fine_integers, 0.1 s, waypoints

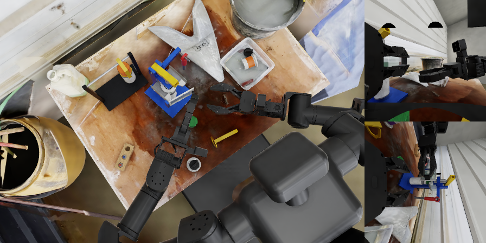R 359 -49 101, 71 68 -19, 69 -72 0, 64. L 379 15 168, 59 -81 -1, 0 1 -100, 26. Camera 226 175 1210, 10 -7 -99, -57 -82 0
35893,-4853,10144,-19616,-7855,-16209,6433,37927,1501,16808,-6021,18701,-18531,2604

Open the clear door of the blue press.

35906,-4862,10169,-19614,-7872,-16206,6502,33780,4361,16901,-4685,19599,-19565,1578
